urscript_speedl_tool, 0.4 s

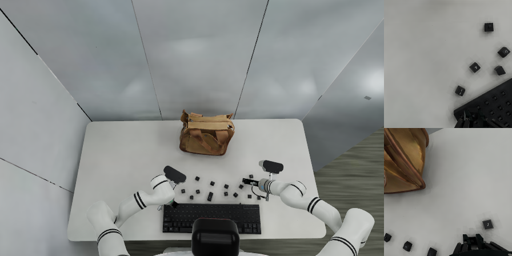R 247 1216 306, -34 87 35, 93 37 -4, 16. L -111 1193 197, 0 100 0, 86 0 -51, 15. Camera 1246, -1 90 43, 100 1 0

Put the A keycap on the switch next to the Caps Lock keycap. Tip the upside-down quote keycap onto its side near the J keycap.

speedl(in_tool([-0.019, 0.047, -0.022, -0.76, -0.51, 1.25]), a=5) # right
rq_move(255) # right
speedl(in_tool([-0.084, 0.078, 0.004, 0.00, 0.01, 1.84]), a=5) # left
rq_move(255) # left
